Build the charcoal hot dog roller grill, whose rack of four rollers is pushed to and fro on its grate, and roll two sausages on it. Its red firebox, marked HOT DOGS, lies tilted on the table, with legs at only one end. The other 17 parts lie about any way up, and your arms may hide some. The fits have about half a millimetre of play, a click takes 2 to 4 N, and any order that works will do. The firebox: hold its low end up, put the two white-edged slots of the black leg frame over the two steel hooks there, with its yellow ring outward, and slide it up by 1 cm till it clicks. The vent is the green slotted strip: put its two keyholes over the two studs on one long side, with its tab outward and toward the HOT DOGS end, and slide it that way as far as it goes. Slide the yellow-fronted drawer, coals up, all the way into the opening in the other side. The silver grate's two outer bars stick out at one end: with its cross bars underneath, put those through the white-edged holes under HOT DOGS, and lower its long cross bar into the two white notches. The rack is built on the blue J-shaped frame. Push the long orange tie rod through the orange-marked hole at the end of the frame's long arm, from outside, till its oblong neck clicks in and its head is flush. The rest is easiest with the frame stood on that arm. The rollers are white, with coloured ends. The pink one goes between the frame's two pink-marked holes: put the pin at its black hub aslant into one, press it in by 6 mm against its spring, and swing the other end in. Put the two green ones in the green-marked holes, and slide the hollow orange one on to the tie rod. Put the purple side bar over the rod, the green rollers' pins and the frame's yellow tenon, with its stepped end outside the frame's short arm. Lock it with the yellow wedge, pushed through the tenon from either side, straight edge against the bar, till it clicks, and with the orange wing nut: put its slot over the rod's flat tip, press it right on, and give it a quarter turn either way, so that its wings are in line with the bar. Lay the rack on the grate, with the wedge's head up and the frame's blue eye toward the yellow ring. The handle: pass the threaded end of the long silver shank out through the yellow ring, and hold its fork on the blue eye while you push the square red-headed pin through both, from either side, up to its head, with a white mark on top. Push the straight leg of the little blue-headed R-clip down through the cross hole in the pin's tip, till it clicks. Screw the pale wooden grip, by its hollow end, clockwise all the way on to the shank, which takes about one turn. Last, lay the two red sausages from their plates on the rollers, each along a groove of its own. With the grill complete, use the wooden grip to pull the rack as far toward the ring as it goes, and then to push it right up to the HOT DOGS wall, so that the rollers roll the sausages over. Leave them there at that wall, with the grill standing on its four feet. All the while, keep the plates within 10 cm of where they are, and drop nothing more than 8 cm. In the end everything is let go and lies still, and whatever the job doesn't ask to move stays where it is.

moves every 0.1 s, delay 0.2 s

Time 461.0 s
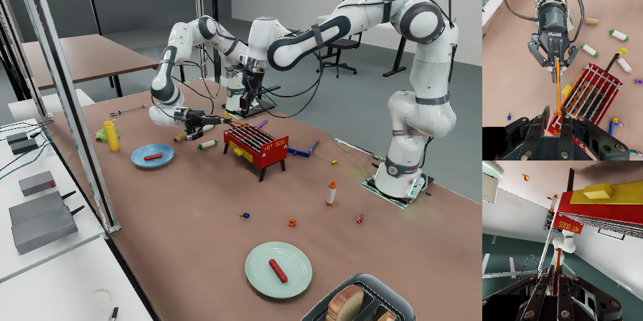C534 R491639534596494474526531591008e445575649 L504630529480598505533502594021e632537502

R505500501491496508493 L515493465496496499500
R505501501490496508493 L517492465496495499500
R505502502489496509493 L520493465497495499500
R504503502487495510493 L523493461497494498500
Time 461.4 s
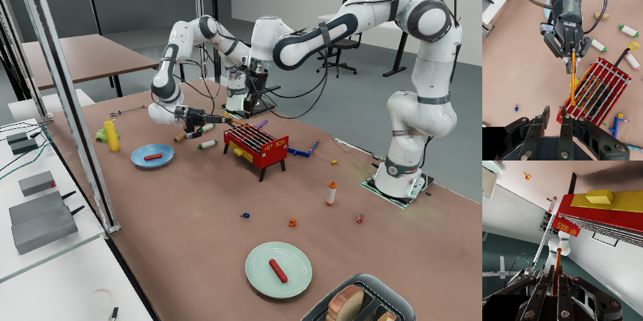C534 R492639535598500478520540590008e446575649 L508628519482598502529504596021e636536502

R503502501490497508493 L518494468497495499500
R503502500490496508493 L520493467497495499500
R503502501489496509493 L522493467498495498500
R503503501487495510493 L525492463498494498500
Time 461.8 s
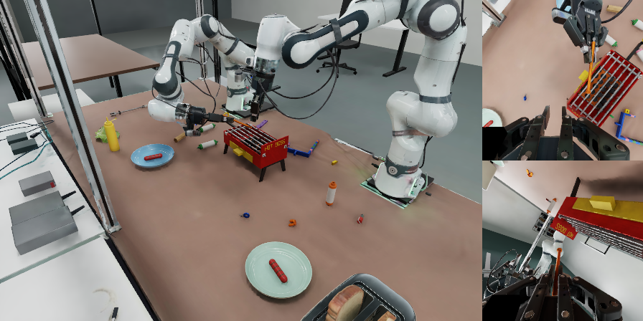C534 R493639536598506483512550586008e448573649 L514627509484599498524506597021e642535503

R502503500490496508493 L519493470498495499500
R501503499489496508493 L521493470498495499500
R501503500488495509493 L525493470498495499500
R501504500487495510493 L529492467498494498500
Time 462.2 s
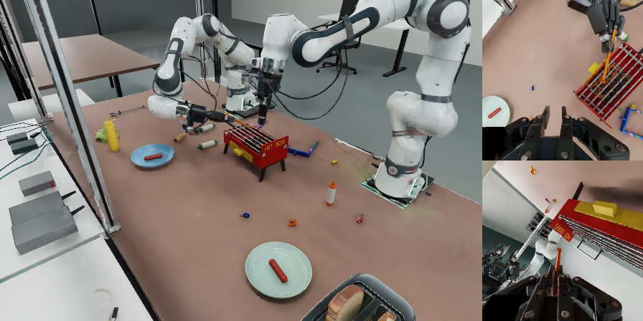C534 R494639537598512487503559580007e449572648 L520625499487599495518508598021e647534504

R501503499490496508493 L523493473499495499500
R501503499490496508493 L525492472499495499500
R501503498488495509493 L527493472499494499500
R500504498487494510493 L531493469499493498500
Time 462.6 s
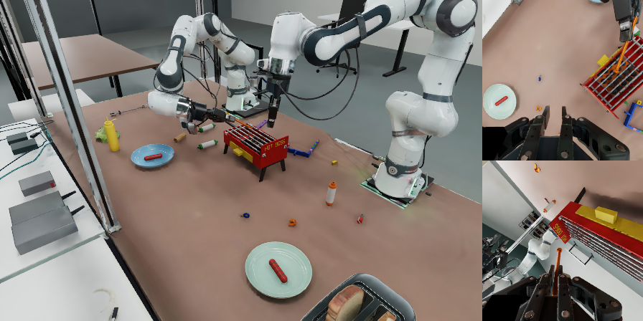C534 R494640538598519491494567574007e451571648 L528623490489599492513509599021e653533505

R500503497489496508493 L524494475499495499500
R500503497489496508493 L526493475500495499500
R500503498488495508493 L529493475500494499500
R499503498487494509493 L534493472500493499500
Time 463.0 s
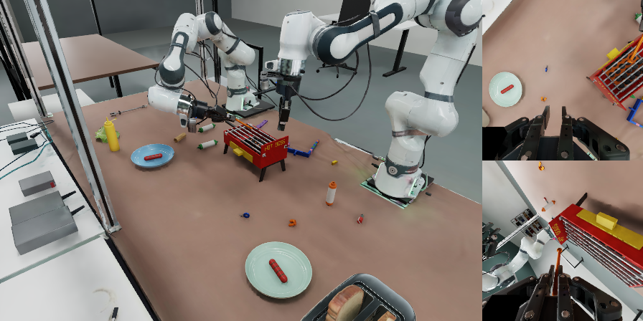C534 R495640539596526495484574566007e452570648 L536622482492599491507510599021e658533507

R499503497490495507493 L527494478500495500500
R499502497489495507493 L530494479500495500500
R499503497488494508493 L533494479501494500500
R498503497487493509493 L538494477501493499500
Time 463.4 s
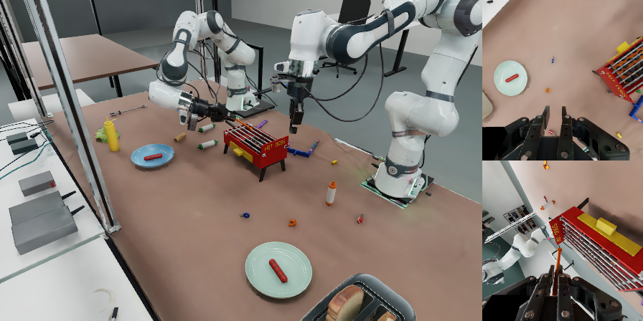C534 R495639540595533498474578557007e453568648 L545621474495599491500509600021e664533509

R498502497490495507493 L529494481501495500500
R498501496489495507493 L531495482501495500500
R498501496488494508493 L534496483502494500500
R497502497487492509493 L539497482502493499500
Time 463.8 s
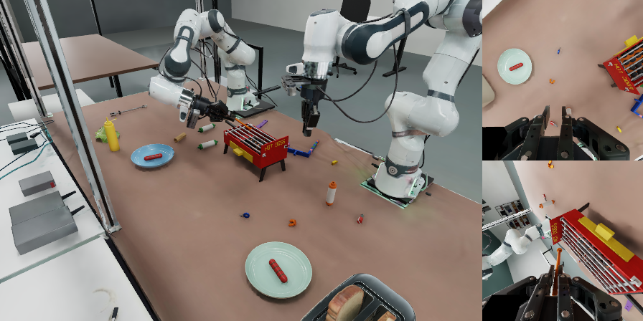C534 R494639540592539501465581546007e455567648 L555620468497600492494508599021e670534511

R498501496490494507493 L531496485501495500500
R498500496489493507493 L533496487502494501500
R497500496487492508493 L536497488502494501500
R496501496487491508493 L537498488503494500500
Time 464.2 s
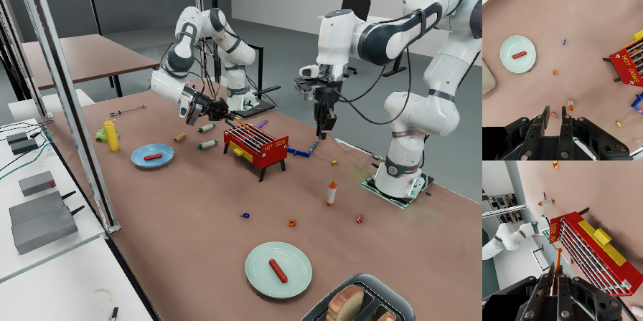C534 R494639540589546503456582535007e456566648 L566620463500600494487506599021e676536514

R495499496485489509493 L540499489503493501500
R494498495483487511493 L541500490504493501500
R493496495481485512493 L535500493503494501500
R493494495481484512493 L529500495503496502500
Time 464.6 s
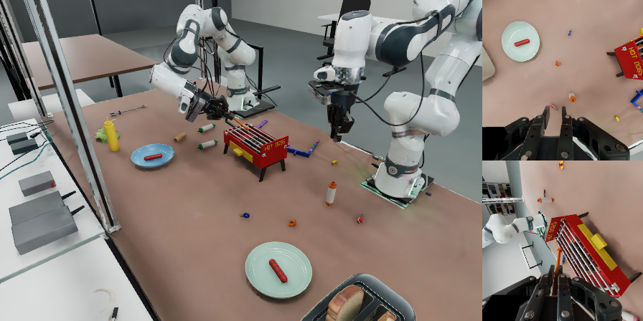C534 R492639540584554506446581520007e458564649 L577620460501600497480503598021e682538517

R492492494481484512493 L517498497501497502500
R492491494481483512493 L508497498
R491491494481482512493 L502497499
R491492493482482512493 L499496499
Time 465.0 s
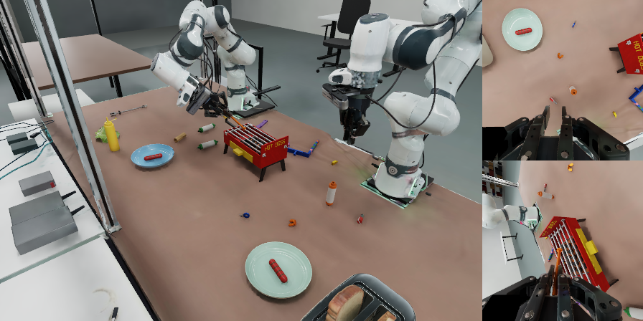C534 R490636540575566509434575496007e461562649 L586621459501600500475500597021e687541520

R491497491482481511493 L498496498
R490503489483481511493 L498496498
R489514487483481511493 L498496498
R489523485484480510493 L498496498
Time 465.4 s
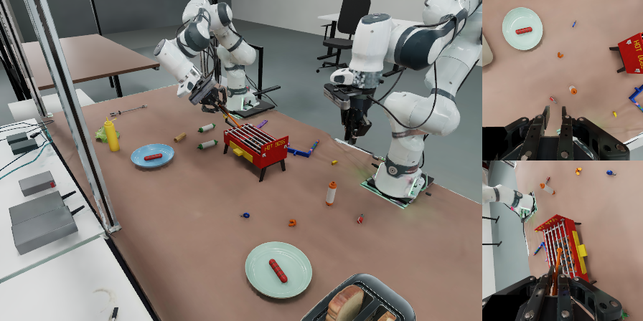C534 R486634540563577510428563471007e464559650 L587621459501600500475500597021e688541521

R489529484484479510493 L498496498
R489532483485479509493 L498496498
R490535481486478509493 L498496498
R490537481486478509493 L498496498
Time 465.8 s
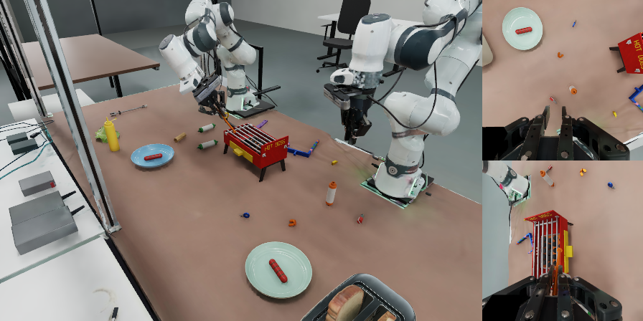C534 R482638537550586509429547448007e465559649 L587621459501600500475500597021e688541521

R490536481487477508493 L497496498
R490535481488477508493 L497497498
R491533482488477508493 L497498499
R491531480489476509493 L497498499
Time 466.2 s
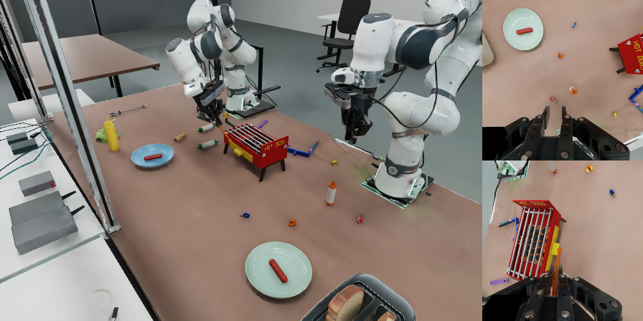C534 R478645533538592507439531427007e466561647 L587621459500600500475500597021e689541521

R492529480489476509493 L497498499
R493528480490475508493 L497498499
R494527480490475508493 L497498499
R494527480491475508493 L497498499
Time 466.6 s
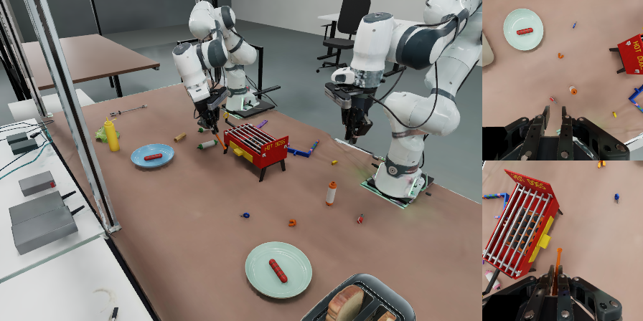C534 R474652530526596505455517412007e467563644 L587621459500600500474500597021e689541521

R495526479492475508493 L497499499
R496526479492475508493 L497499499
R497524478493475508493 L498500499
R497524478493475508493
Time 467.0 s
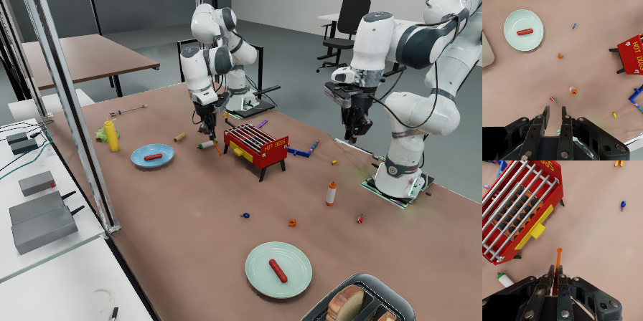C534 R471657526514599502478506403007e468565643 L587620459500600500475500597021e689541521

R498523478494474508493
R499522477494474508493
R500521477494474508493
R501520476495474508493
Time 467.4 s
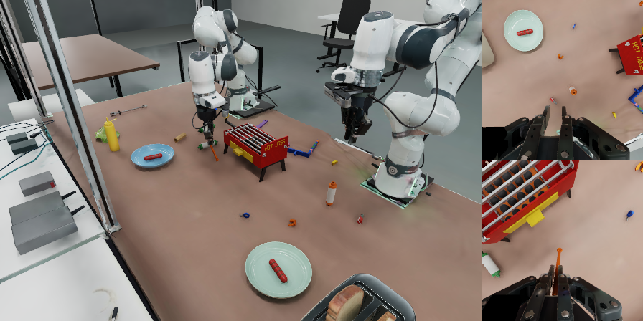C534 R469661522503600499503499400007e470567641 L586620459500600500475500597021e689541521

R502520477495474508493
R503520477496474508493
R504520476496474508493
R504519477497474508493
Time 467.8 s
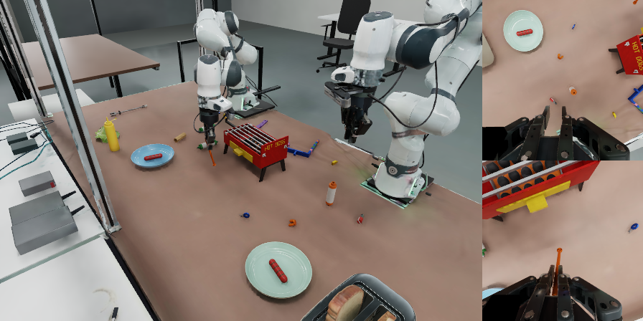C534 R468663517494600494529496404007e471568639 L586620459500600500475500597021e689541521

R505519477497474507493
R506518477498475507493
R507518478498477506493
R507517479498479506493
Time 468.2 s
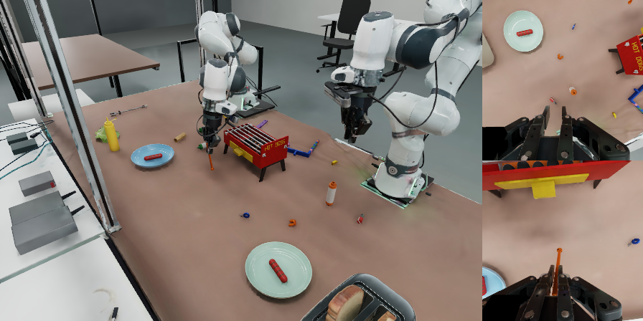C534 R468666513486598488553498415007e473570637 L586620459499600500475500597021e689541521

R507520482498483504493
R506524484499487503493
R505527488499491501493
R505528490499494500493
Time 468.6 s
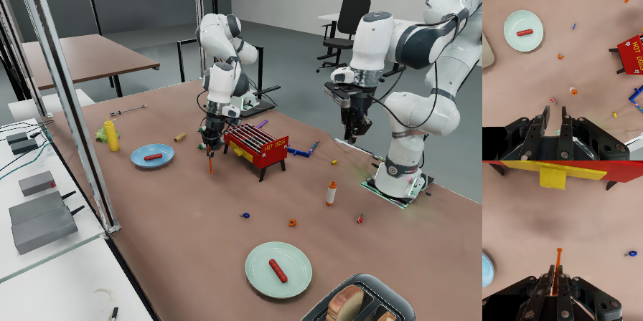C534 R469668509481597484568501427007e474572636 L586620458500600500475500597021e689541521

R505526491499496499493
R504524492499497499493
R504520493
R504519493
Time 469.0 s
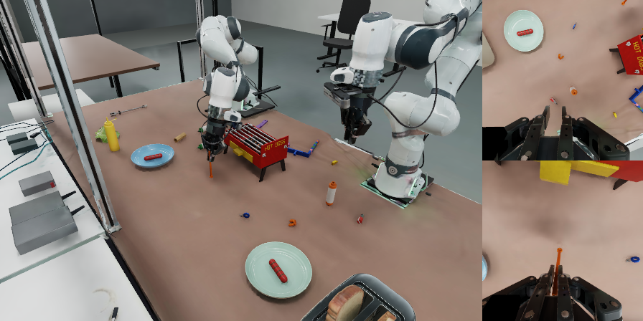C534 R470672508480596483572503430007e474574635 L586620458500600500475500597021e688541520

R505520493
R505521493
R505520494
R505518494
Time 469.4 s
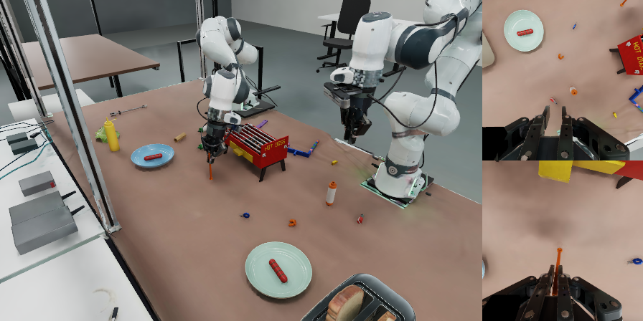C534 R469674508479596483572503431007e474575634 L586620458500600500475500597021e688541520

R505515494
R505513494
R505513494
R504512494
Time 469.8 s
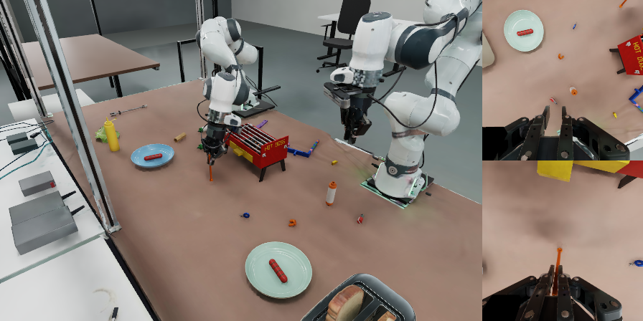C534 R470676508479596482573503431007e474576634 L586620458500600500475500597021e688541520

R503509495
R501504496
R501500497
R500498498
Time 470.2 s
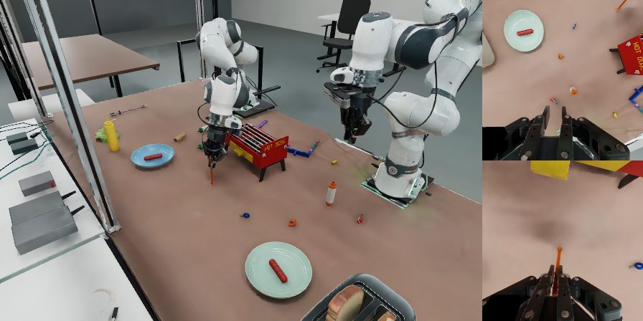C534 R471679507481596482573502432007e474577633 L586620458500600500475500597021e688541520

R500498498
hold
hold
hold
